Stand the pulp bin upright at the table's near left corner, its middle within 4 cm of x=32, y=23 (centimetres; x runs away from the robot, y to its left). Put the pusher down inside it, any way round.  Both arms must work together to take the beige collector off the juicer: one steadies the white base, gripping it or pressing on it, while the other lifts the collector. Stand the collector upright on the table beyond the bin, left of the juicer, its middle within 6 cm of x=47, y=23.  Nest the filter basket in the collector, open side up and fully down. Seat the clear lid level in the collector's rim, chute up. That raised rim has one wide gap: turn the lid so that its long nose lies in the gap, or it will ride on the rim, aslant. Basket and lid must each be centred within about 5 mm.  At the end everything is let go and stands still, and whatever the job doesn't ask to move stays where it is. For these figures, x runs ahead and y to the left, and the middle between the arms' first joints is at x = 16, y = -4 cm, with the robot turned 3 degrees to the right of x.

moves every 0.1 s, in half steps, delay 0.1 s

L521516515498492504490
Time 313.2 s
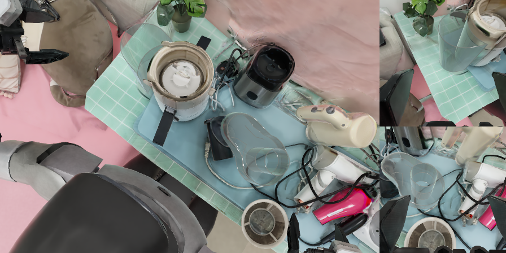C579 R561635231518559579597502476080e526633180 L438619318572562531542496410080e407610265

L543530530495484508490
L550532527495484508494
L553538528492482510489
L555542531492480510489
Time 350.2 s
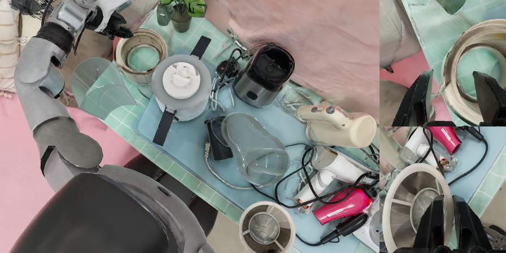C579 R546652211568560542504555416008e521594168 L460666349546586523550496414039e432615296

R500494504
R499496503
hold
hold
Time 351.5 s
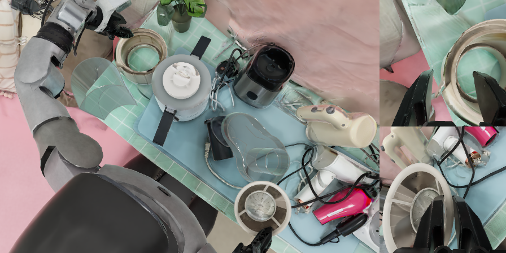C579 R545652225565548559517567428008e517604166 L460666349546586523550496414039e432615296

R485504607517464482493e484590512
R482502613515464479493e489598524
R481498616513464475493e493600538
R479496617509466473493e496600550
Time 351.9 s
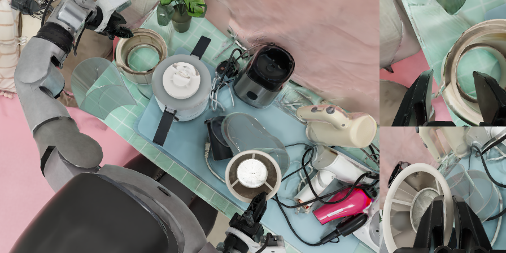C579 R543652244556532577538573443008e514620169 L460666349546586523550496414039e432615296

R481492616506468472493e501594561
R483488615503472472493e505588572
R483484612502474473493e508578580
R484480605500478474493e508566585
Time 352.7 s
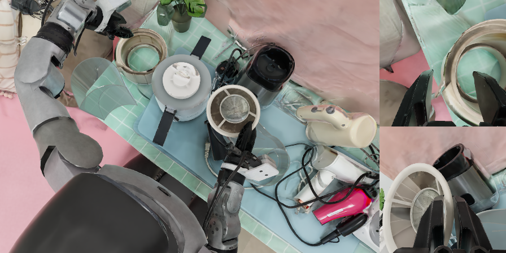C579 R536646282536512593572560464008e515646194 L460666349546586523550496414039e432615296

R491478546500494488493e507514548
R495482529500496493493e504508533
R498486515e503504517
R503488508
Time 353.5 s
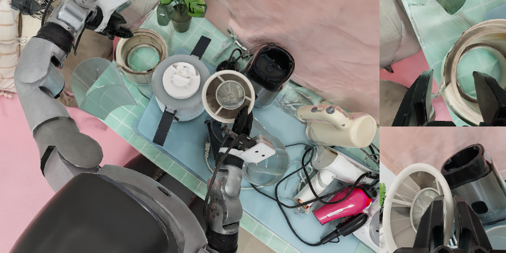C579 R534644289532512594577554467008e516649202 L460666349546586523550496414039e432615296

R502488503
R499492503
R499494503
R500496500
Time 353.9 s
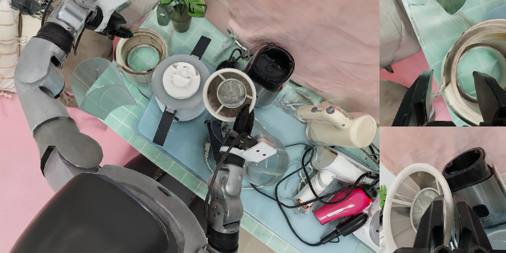C579 R534643290533511594577554467008e516649202 L460666349546586523550496414039e432615296

hold
hold
hold
hold
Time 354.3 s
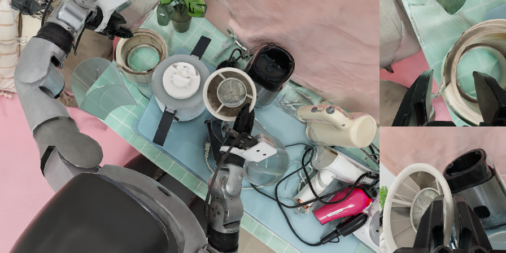C579 R534643290533510594577555467008e516649202 L460666349546586523550496414039e432614296

L528466480492500491500
L555430460483500480500
L579404445477502472500
L587400440475502468500
L586400438476502470500
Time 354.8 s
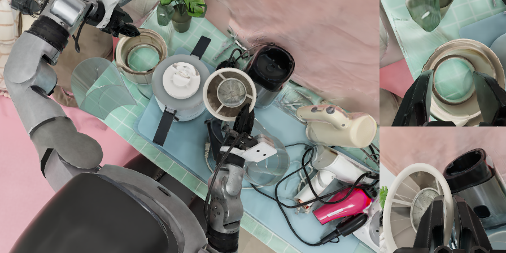C579 R534643290532510594577555467008e516649202 L468655343555582516550483415039e431610295

L584400438476502470500
L580406435479504471500
L577412435483504473500
L573432435495506477500
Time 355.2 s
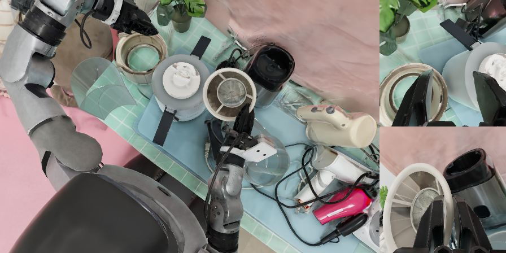C579 R534643290533510594577555467008e516649202 L482639334568573507545465418039e431606296

L570448435505508478500
L552466448508508483500
L553476445518510484500e490530492
L554486443529508486500
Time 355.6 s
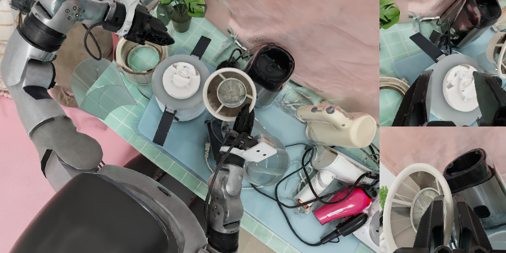C579 R534643290533510594577555467008e516649202 L491632325574567506540463416039e430608295

L546488450526508486500
L547480454531508485500
L543488456529506486500
L543496452530506488500
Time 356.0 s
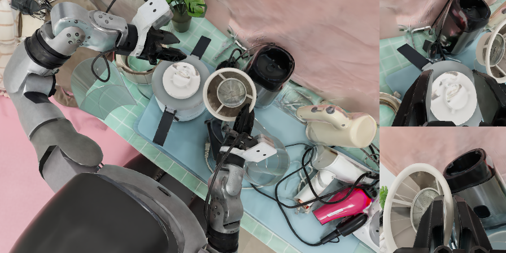C579 R534643290533510594577555467008e516649202 L498633317577562513535475410039e428613293

L529492467520504490500e506528498
L524492475516504492500
L518498479516502495500
L517502478515502498500
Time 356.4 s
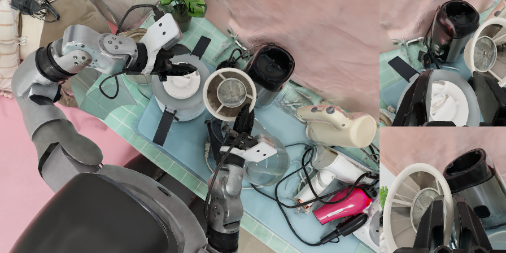C579 R534643290533510594577555467008e516649202 L503632311581556518531485406039e428618293

L516502480512502497500
L514502484510502496500
L513500487508502495500
L512500490507500496500
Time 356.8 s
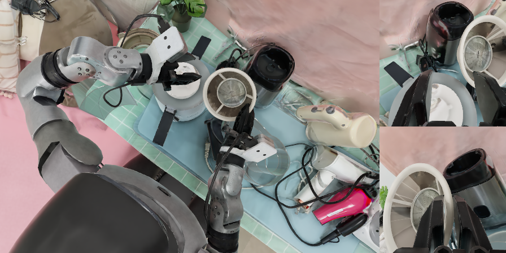C579 R534643290533510594577555467008e516649202 L505633307582554520530491405039e429620293

L510502489506500498500
L510502489506500498500
L510500489505502497500
L509498492
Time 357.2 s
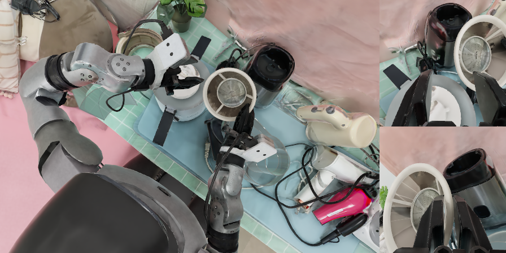C579 R534643290533510594577555467008e516649202 L507633306582553522530494405039e430621293

L505498497
L503498498
L503498498
L503498498
L503498498
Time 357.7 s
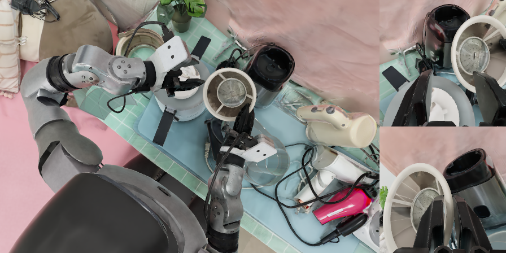C579 R534643290533510594577555467008e516649202 L507633305582552523529495404039e430621293

hold
hold
hold
L513508501
L525516503499502498500
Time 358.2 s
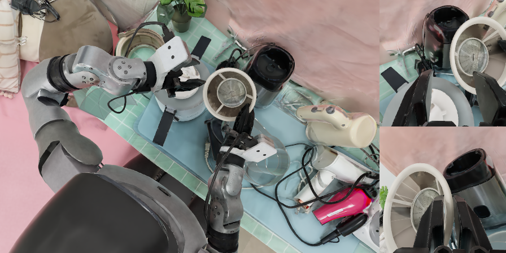C579 R534643290533510594577555467008e516649202 L508633305583551522529495404039e431622293

L522514505
L518516510498500501495
L517514508500500500495
L520516506
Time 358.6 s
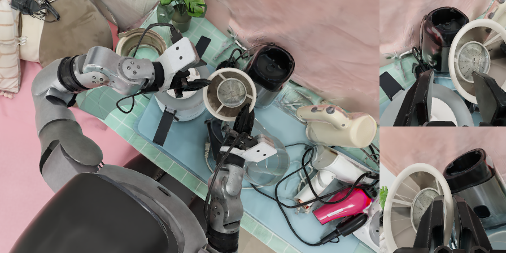C579 R534643290533510594577555467008e516649202 L512635305584550522528495404037e434624294

L512512504
L510508505501500502494
L509506506501500502494
L510506505
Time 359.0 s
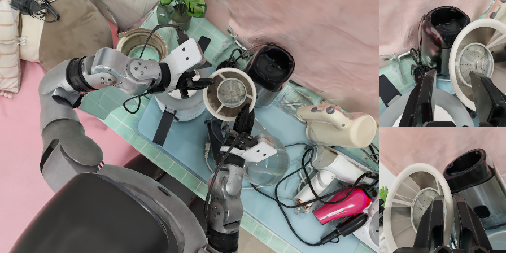C579 R534643290533510594577555467008e516649202 L514637306584550522528495404031e436626294

L509508504
L511508502
L511508502
L509506504
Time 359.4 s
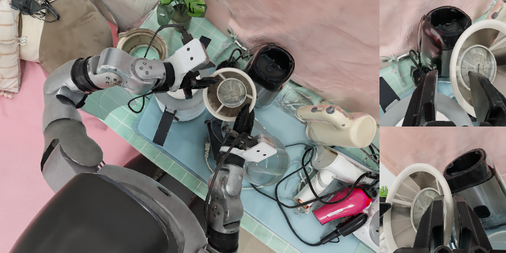C579 R534643290533510594577555467008e516649202 L516639307583551522528495404030e438627295

L504502502
hold
L500498500500500500470
L500498500500500500470
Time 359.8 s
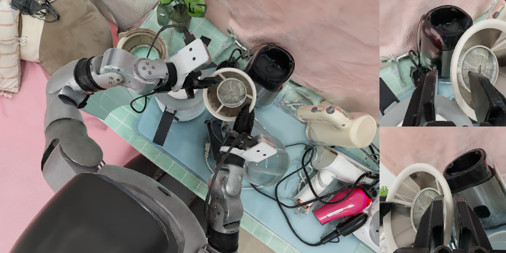C579 R534643290533510594577555467008e516649202 L517639307583551522528495404023e439627295

L500498500500500500484
L501498502500500500492
L501500502500500500492
L500500500500500500492
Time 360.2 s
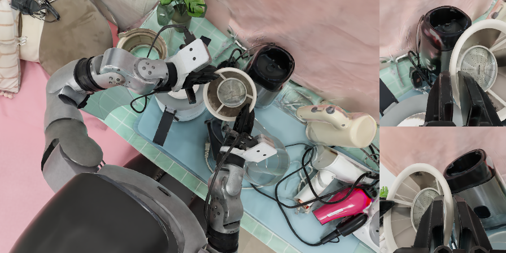C579 R534643290533510594577555468008e516649202 L517639307583551522528495404008e439627295

hold
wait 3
R498502501500500500523
R501500502500500500523
R501502502500500500517
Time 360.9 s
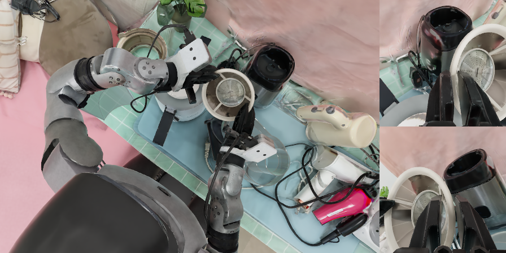C579 R534642290532510594577555468020e516649202 L517639307583551522528495404007e439627295

L502496499
L502496499
hold
hold
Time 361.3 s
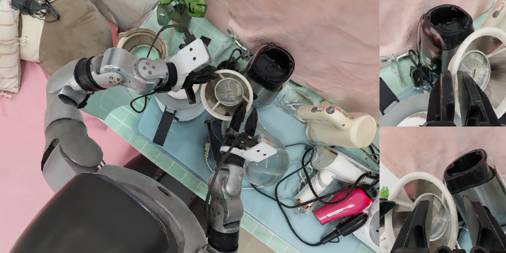C579 R534643290532510594577555468030e516649202 L517639307583551522528495404006e439627295

R514466477502500499500
R531432455502500496500
R541404441516496488513
R542400443526494481514
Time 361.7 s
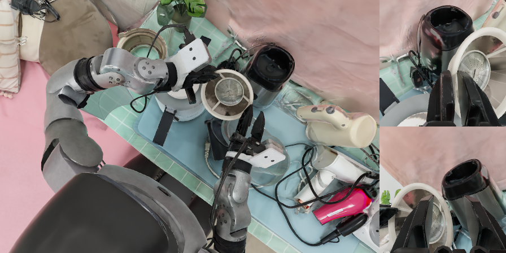C579 R538636286533508594578553469032e519648199 L517639307583551522528495404006e439627295

R547402444533494477519
R550396445536496475512
R554396443538496474518
R553394441537496472512
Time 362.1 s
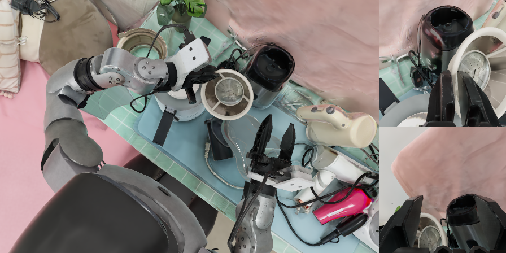C579 R545620276528487595586547481056e525642190 L517639307583551522528495404006e439627295

R554396440535498473518e527460464
R556400439535498473512
R540432458524500482507
R526466477512502493500
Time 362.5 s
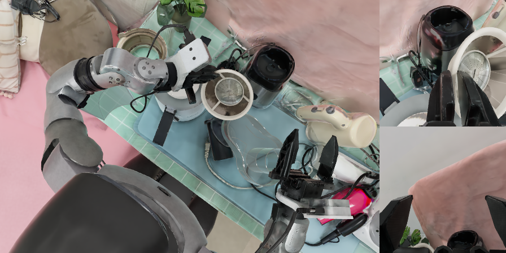C579 R553604267520464591593536493076e529636185 L517639307583551522528495404006e439627295

R512490493
R508498495
R508500497
R508500497
